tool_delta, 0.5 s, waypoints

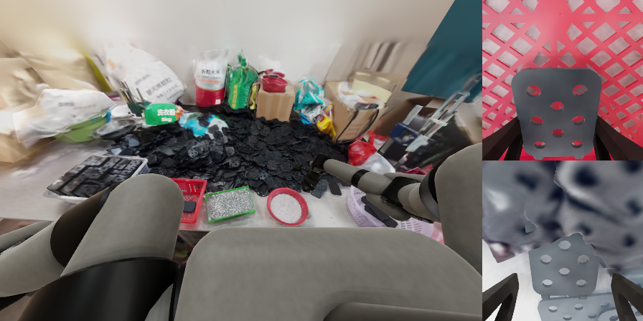R 382 657 434, 0 100 -1, 66 0 75, 74. L -416 662 322, 0 100 0, -7 0 -100, 54. Base. Camera 677, 0 72 70, 100 0 0

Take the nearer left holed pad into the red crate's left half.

R500500500499499500499 L499498500500500500490 B500500500
